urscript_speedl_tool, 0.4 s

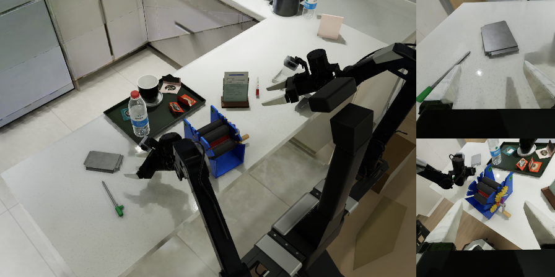R 195 877 954, -91 41 7, 19 27 94, 98. L -261 1092 834, -91 34 22, 29 16 94, 98. Camera 1148, 0 75 66, 100 0 0

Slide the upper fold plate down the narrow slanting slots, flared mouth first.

speedl(in_tool([0.000, 0.000, 0.000, 0.00, 0.00, 0.00]), a=5) # right
rq_move(0) # right
speedl(in_tool([0.023, 0.038, 0.047, 0.10, -0.05, -0.18]), a=5) # left
rq_move(0) # left
